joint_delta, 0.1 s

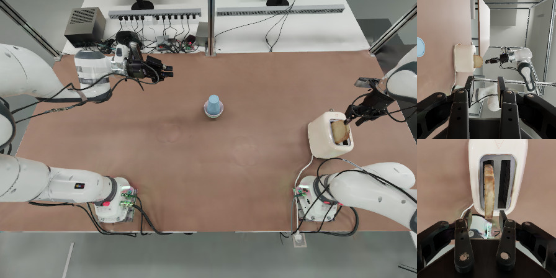R joints 14 -41 -28 -151 -17 98 6, 267 -616 274, -25 2 -97, -8 -100 0, 45. L joints -6 0 -5 -133 -92 103 43, 477 192 369, 1 -99 -12, 1 -12 99, 29. Camera -52 19 932, 35 1 -94, 0 -100 -1

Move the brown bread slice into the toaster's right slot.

R498518492485496528500499 L500500500500500500500501
